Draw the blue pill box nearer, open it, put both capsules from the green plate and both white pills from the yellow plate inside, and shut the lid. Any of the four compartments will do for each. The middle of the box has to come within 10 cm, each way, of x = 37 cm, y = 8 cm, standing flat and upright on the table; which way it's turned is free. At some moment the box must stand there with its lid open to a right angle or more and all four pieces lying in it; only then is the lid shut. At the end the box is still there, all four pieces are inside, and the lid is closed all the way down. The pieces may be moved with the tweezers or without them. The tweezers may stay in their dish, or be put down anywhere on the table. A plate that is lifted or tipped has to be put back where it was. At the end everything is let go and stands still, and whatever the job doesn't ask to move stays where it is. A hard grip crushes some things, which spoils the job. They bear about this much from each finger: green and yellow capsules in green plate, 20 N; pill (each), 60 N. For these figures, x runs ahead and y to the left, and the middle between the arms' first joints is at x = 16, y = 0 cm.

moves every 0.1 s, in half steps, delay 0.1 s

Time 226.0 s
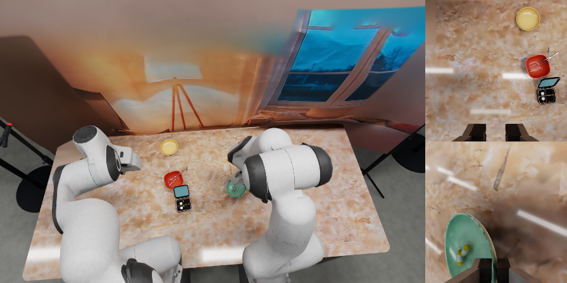C560 R534797364465592483582538543005e545650316 L407731349501600502600499507016e450645242

R465434478500508502496
R450456469502510496496
R442474467502512494496
R455490475502508494496
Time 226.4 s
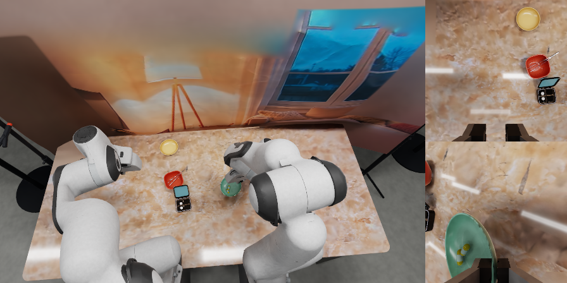C560 R527785361463592485583540538005e547643301 L407731349501600502600499507016e450645242

R457492477502510494496
R449492473502514494496
R444494467502512494496
R444494467502512494496
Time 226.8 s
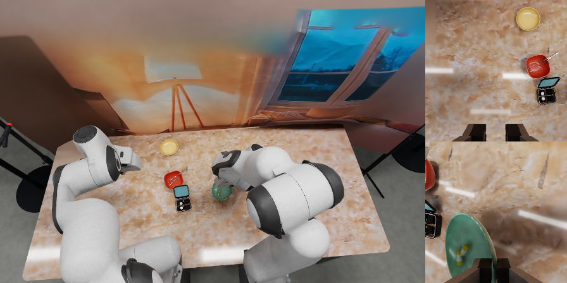C560 R517784355466593488588536531005e545642296 L407731349501600502600499507016e450645242

R446492471502514494496
R447492473504512494496
R444496469505510490496
R450500471503512490496
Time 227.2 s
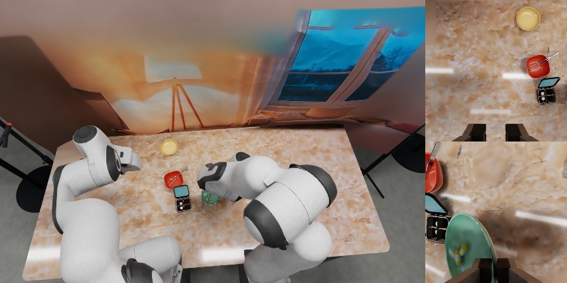C560 R504783348471595494593530523005e542641292 L407731349501600502600499507016e450645242

R457500479500508492496
R467508486503504488496
R476512495503504486496
R470514492503504486496
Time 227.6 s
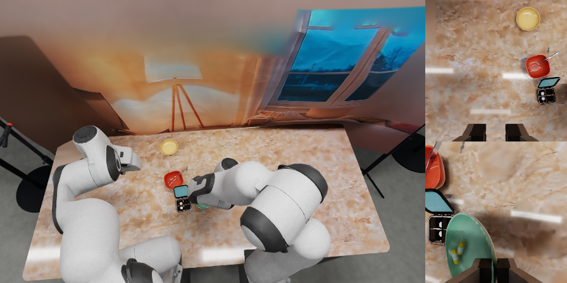C560 R496784345478597496596522519005e539642292 L407731349501600502600499507016e450645242

R482506493500502492496
R490504499502500492496
R490506499502500492496
R486510497503500490496
